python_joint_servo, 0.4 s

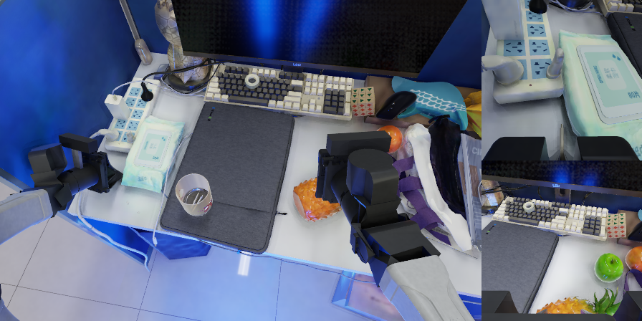R joints 22 99 79 -12 6 4, 466 -132 185, 83 21 -52, 25 -97 0, 39. L joints 21 112 60 8 30 13, 447 396 13, 76 -24 -61, -16 -97 18, 3. Camera 159 -20 763, 47 12 -88, 20 -98 -2
right.servo_j([0.387, 1.727, 1.382, -0.205, 0.110, 0.066])
right.gripper.move(0.039)
left.servo_j([0.373, 1.963, 1.051, 0.139, 0.525, 0.226])
left.gripper.move(0.003)

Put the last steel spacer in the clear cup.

left.servo_j([0.320, 1.736, 1.231, -0.249, 0.454, 0.238])
left.gripper.move(0.000)
